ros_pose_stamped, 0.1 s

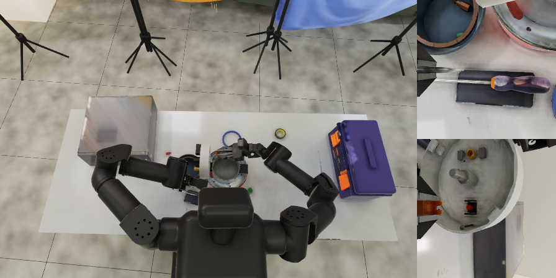R 404 -10 193, 4 93 -38, 100 -3 1, 18. L 247 172 127, 3 -1 -100, -98 21 -3, 8. Camera -19 35 1404, 38 1 -92, 3 -100 0
right_pose: {position: {x: 0.4042, y: -0.0104, z: 0.1928}, orientation: {x: -0.595, y: -0.578, z: -0.405, w: 0.385}}
right_gripper: {position: 0.0175}
left_pose: {position: {x: 0.2472, y: 0.1719, z: 0.1265}, orientation: {x: -0.628, y: 0.778, z: -0.012, w: 0.008}}
left_gripper: {position: 0.0081}

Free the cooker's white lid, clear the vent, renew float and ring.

right_pose: {position: {x: 0.4043, y: -0.0106, z: 0.1927}, orientation: {x: -0.594, y: -0.578, z: -0.405, w: 0.386}}
right_gripper: {position: 0.0000}
left_pose: {position: {x: 0.2280, y: 0.1610, z: 0.1049}, orientation: {x: -0.627, y: 0.779, z: -0.009, w: 0.005}}
left_gripper: {position: 0.0000}
